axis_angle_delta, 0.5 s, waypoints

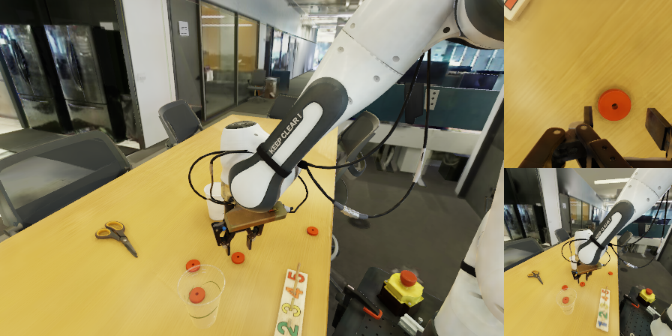R 476 87 43, 0 0 -100, 41 91 0, 53. Camera 118 447 532, 60 -67 -44, -73 -68 4

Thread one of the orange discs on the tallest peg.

position: 0.1 0.1 -3.0; rotation: 0.23 -0.46 -0.86 0.2; gripper: 5.4
